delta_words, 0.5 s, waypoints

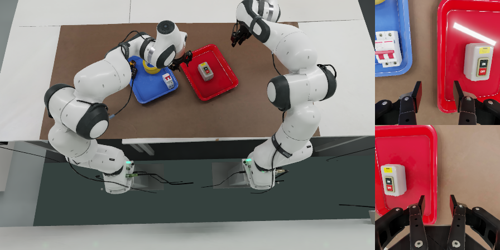R 268 1005 785, -23 97 -8, 87 24 44, 45. L -32 1004 636, 17 98 11, 88 -20 44, 47. Camera 1181, -1 96 30, 100 1 0

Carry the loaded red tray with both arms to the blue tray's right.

R right 12 up 6 away 9 tipnear 1 ccw 1 tipright 2 open 1 L left 6 up 5 near 8 tipnear 1 ccw 1 tipright 1 close 1
